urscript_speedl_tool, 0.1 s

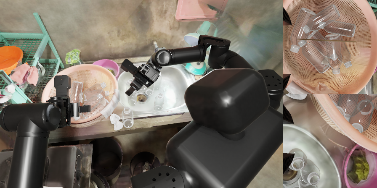R -53 838 631, -42 88 22, 46 0 89, 52. L -270 699 419, -4 83 55, 100 1 6, 80. Camera 972, 1 81 58, 100 -2 0

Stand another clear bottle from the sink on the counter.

speedl(in_tool([0.003, 0.104, 0.103, -0.04, 0.00, 0.10]), a=5) # right
rq_move(115) # right
speedl(in_tool([0.000, 0.000, 0.000, 0.00, 0.00, 0.00]), a=5) # left
rq_move(39) # left
